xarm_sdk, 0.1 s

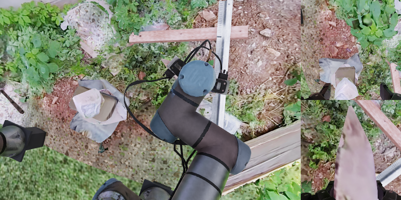R 522 -361 246, 12 2 -99, 91 -40 10, 74. L 342 258 434, 4 -39 -92, 100 -1 5, 87. Camera 405 -364 955, 1 18 -98, 33 -93 -17
right.set_servo_cartesian([522.0, -361.2, 245.6, 174.1, -3.7, 66.4])
right.set_gripper_position(719)
left.set_servo_cartesian([341.6, 257.7, 433.5, 176.9, 22.7, 88.1])
left.set_gripper_position(841)

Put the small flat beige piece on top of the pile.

right.set_servo_cartesian([467.1, -264.2, 262.4, 178.1, -1.4, 66.3])
right.set_gripper_position(327)
left.set_servo_cartesian([342.4, 263.7, 437.3, 176.8, 23.1, 89.1])
left.set_gripper_position(850)
